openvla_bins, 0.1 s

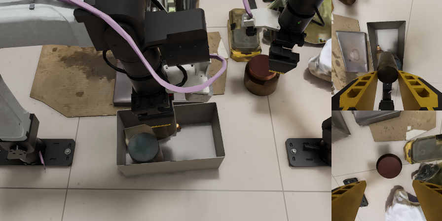R 256 -140 710, -8 46 88, 19 -86 47, 94. L -9 -6 568, 19 47 86, 6 87 -49, 39. Camera 707, -5 -47 -88

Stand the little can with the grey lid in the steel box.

128 128 128 128 128 128 255 132 131 127 128 127 128 0
